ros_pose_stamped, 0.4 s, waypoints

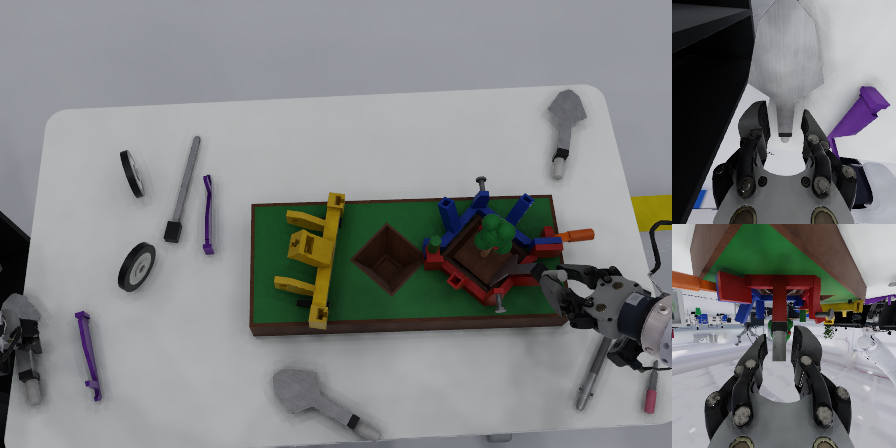R 411 -247 146, 58 58 -56, -70 71 1, 30. L 387 525 25, -7 -2 -100, 29 -96 0, 41. Camera 139 72 1019, 39 -2 -92, -6 -100 0
right_pose: {position: {x: 0.4112, y: -0.2466, z: 0.1461}, orientation: {x: -0.335, y: 0.819, z: 0.180, w: 0.430}}
right_gripper: {position: 0.0299}
left_pose: {position: {x: 0.3873, y: 0.5248, z: 0.0245}, orientation: {x: 0.989, y: 0.147, z: -0.034, w: 0.006}}
left_gripper: {position: 0.0409}

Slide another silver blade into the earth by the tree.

right_gripper: {position: 0.0306}
left_pose: {position: {x: 0.3875, y: 0.5248, z: 0.0185}, orientation: {x: 0.989, y: 0.147, z: -0.034, w: 0.006}}
left_gripper: {position: 0.0412}
